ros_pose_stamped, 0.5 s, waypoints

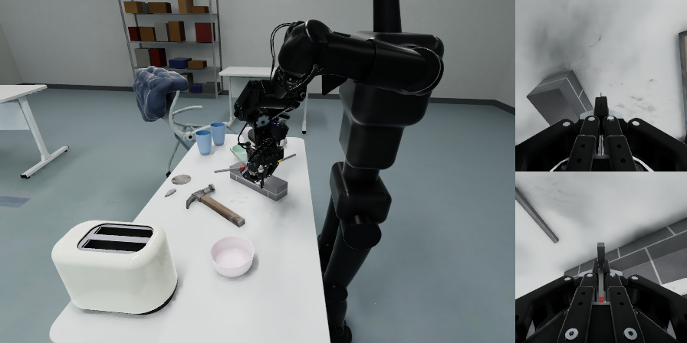R 345 -80 76, 32 13 -94, -38 93 0, 8. L 346 121 94, -4 -25 -97, 85 51 -16, 3. Camera 283 904 572, 8 -87 -48, -100 -10 0
right_pose: {position: {x: 0.3447, y: -0.0800, z: 0.0755}, orientation: {x: -0.189, y: 0.966, z: 0.034, w: 0.171}}
right_gripper: {position: 0.0079}
left_pose: {position: {x: 0.3462, y: 0.1209, z: 0.0944}, orientation: {x: 0.482, y: 0.867, z: -0.120, w: 0.046}}
left_gripper: {position: 0.0027}

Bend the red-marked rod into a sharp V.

right_pose: {position: {x: 0.2786, y: -0.1069, z: 0.0773}, orientation: {x: -0.192, y: 0.966, z: 0.033, w: 0.172}}
right_gripper: {position: 0.0000}
left_pose: {position: {x: 0.3164, y: 0.1355, z: 0.0853}, orientation: {x: 0.328, y: 0.917, z: -0.225, w: -0.021}}
left_gripper: {position: 0.0000}
